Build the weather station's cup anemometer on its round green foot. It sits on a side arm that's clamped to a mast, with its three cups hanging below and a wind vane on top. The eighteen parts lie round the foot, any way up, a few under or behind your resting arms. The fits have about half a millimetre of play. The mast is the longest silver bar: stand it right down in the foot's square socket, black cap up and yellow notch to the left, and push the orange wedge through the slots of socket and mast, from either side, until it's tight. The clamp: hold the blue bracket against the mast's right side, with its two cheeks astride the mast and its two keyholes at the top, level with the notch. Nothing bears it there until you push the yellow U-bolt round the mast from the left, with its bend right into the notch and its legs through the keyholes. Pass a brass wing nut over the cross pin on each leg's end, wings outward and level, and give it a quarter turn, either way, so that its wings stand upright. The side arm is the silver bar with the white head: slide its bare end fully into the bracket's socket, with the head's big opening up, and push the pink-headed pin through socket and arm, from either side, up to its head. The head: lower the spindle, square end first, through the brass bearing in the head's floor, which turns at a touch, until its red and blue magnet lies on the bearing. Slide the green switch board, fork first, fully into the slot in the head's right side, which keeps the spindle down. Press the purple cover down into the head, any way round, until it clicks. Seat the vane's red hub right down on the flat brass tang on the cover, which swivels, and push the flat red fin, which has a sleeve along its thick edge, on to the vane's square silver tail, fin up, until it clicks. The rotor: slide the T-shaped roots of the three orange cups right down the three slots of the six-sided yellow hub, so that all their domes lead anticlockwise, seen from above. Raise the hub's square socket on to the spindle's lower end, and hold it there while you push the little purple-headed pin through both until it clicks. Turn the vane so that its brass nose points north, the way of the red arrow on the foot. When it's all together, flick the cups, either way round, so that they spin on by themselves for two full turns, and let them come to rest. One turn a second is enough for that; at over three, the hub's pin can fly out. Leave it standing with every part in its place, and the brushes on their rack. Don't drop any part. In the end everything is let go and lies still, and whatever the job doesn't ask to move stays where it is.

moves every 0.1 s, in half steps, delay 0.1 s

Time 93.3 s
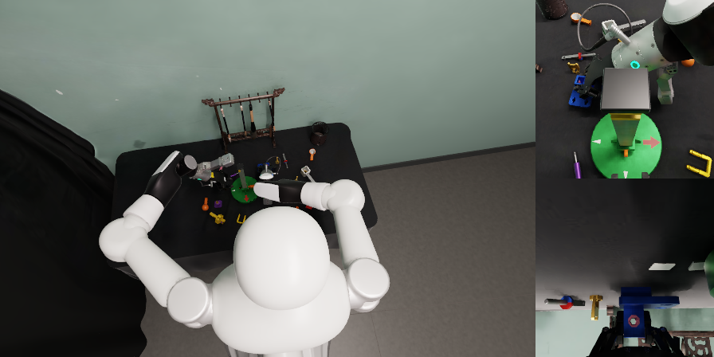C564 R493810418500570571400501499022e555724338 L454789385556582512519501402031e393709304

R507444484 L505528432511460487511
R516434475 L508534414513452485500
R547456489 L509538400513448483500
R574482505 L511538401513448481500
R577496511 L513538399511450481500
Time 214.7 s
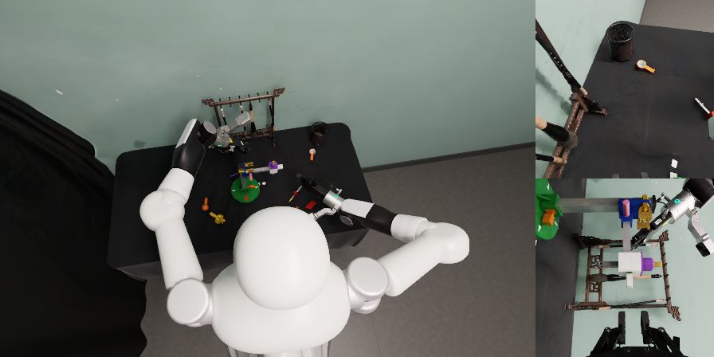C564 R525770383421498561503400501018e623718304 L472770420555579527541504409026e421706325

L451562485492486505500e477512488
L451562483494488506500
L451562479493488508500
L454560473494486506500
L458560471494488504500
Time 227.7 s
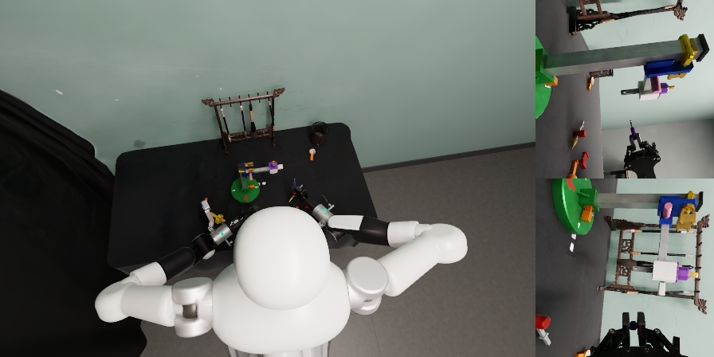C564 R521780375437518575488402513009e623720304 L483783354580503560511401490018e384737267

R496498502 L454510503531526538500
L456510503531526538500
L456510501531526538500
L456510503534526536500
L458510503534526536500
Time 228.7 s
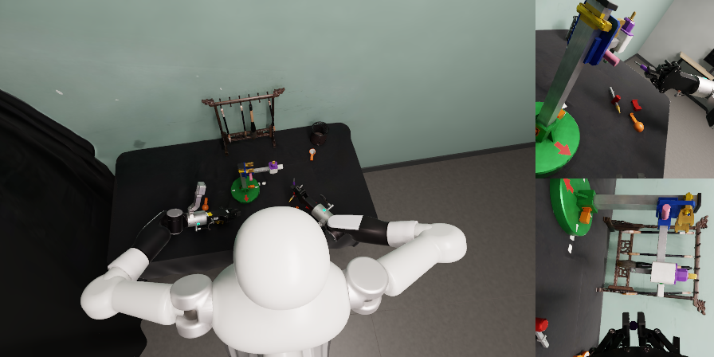C564 R520779375436517575489401513009e623720304 L463790351588539526544450426018e380724270

L458508501532526536500
L460506501534528536500
L460506499534528536500
L462506499532528536500
L462506497532528536500
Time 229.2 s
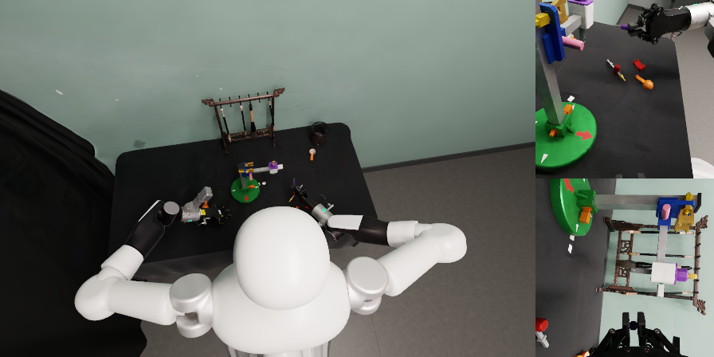C564 R520779375436517575489401513009e623720304 L452794350576562519533489406018e378719270

L462506497532528536500
L462508499532528536500
L462508499534528536500
L462508497534528536500
L462508495532528536500
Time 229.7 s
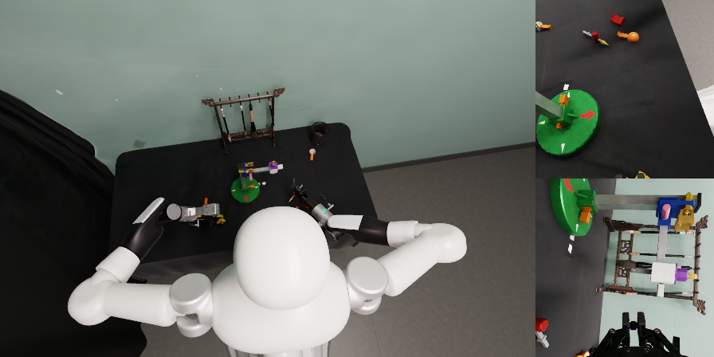C564 R520779375436517575489401513009e623720304 L442797350557579523505524403018e377715267

L464508496530528536500
L464508496530528536500
L464508496532528536500
L464508494530526534500
L469510490526524532500
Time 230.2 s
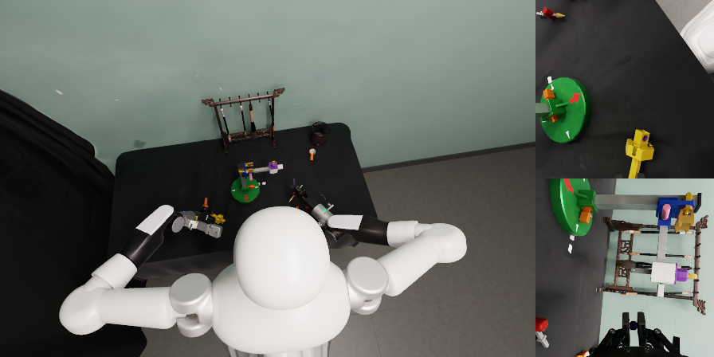C564 R520779375436517575489401513009e623720304 L432800350535587536468547418018e376711262

L479508491517516521500
L489508491509510511500
L492504495504504506500
L496502496
L498500500
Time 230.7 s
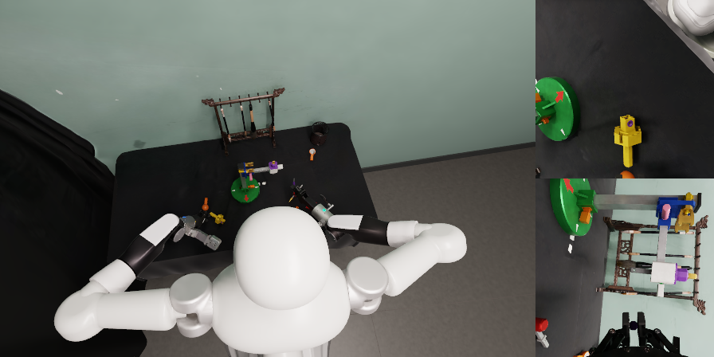C564 R520779375436517575489401513009e623720304 L428801349527586542453550428018e376709259

hold
hold
L503516508
L509532517
L517542519
L517540517
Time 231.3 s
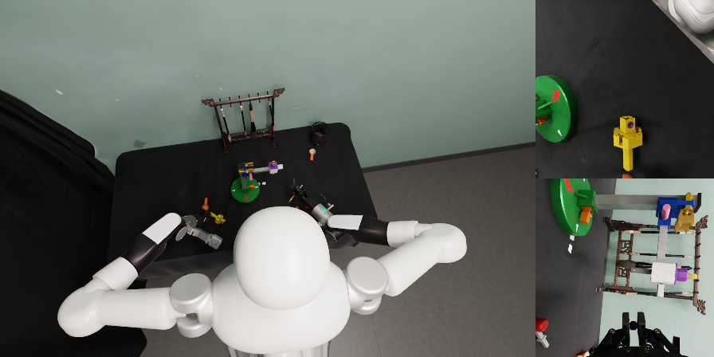C564 R520779375436517575489401513009e623720304 L429805351526587543453550428018e376711261

L515536515
L509524509
L508520507
L508518507
L508518505
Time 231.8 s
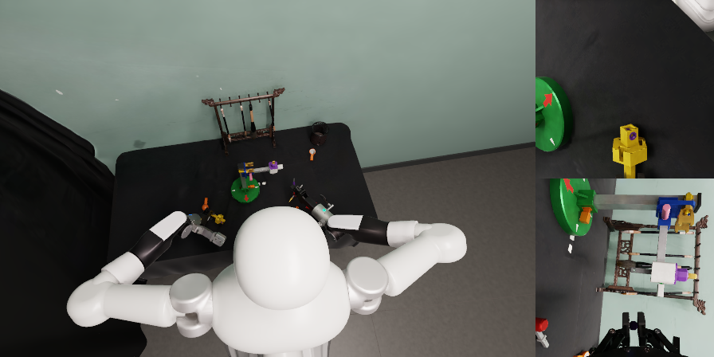C564 R520779375436517575489401513009e623720304 L431811355526587543453550428018e377716266

L506512502
L504512502
L506514504
L506516504
L506514504
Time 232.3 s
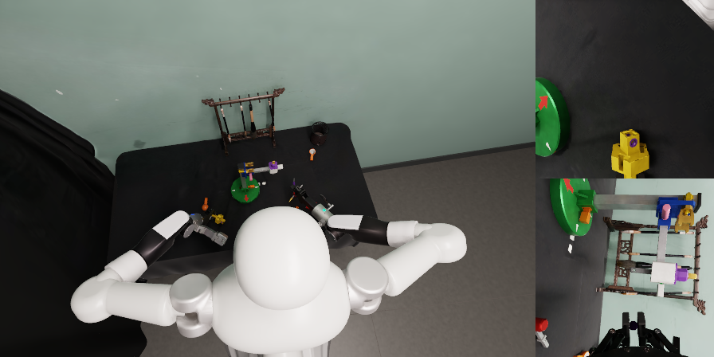C564 R520779375436517575489401513009e623720304 L432814356527587542453550428018e378718268

L504510502500500500481
L504506500500500500481
L502504498498500500486
L502504498498500500486
L502502498500500500486
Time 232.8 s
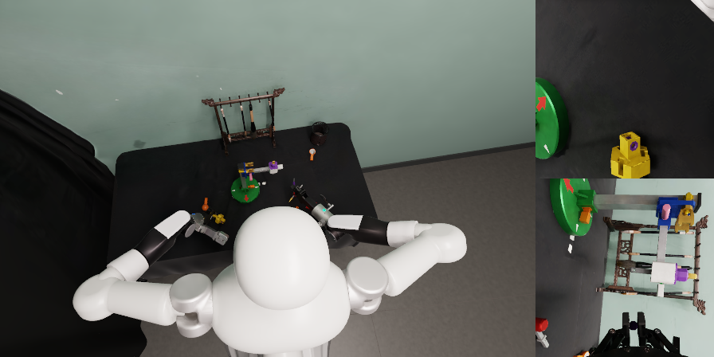C564 R520779375436517575489401513009e623720304 L432815357526587543453550427015e378719269

L502502498
L500502496
L500502496
L500502496
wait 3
R476504500504490506491 L496480496
R450506501507480513491 L495458492
R422514499511470517491 L505436492503496492490
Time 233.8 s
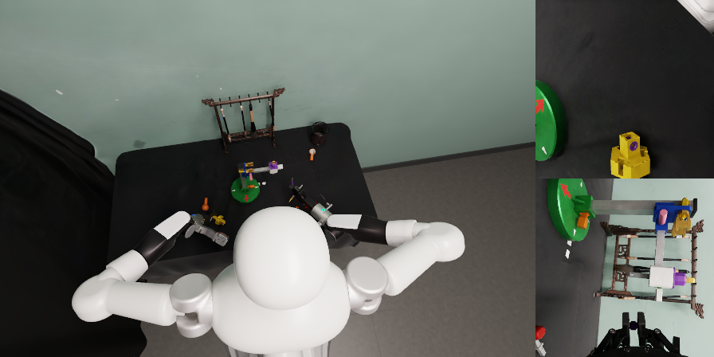C564 R517779375432514572491401511009e621722306 L432814355526587541453549427015e378718268

R406516498515464521491 L515430489505492484490
R427514509511474515491 L540454497506482470490
R456512521505486508491 L564478506505472458490
R483504517502494504491 L576492509503472454490
R496502506 L579494513503474454490
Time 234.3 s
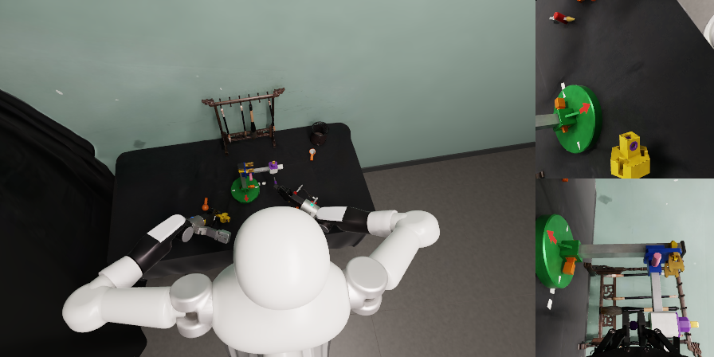C564 R501782378418498557503400501009e611729316 L442804353540577549479560423015e377715263

L579496521505472454490
L576496525505472454490
L576496527503472452490
L578494533503472452490
L579494541503472452490
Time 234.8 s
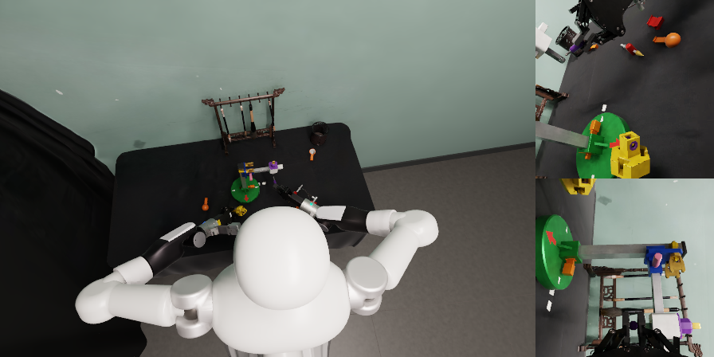C564 R501782378418498557503400502009e610730317 L461803359553555564526562425015e380725268

L579492545505474452490
L577492551505472452490
L576492557503472452490e555576542
L578490563503472452490e567578545
L578488567505472452490
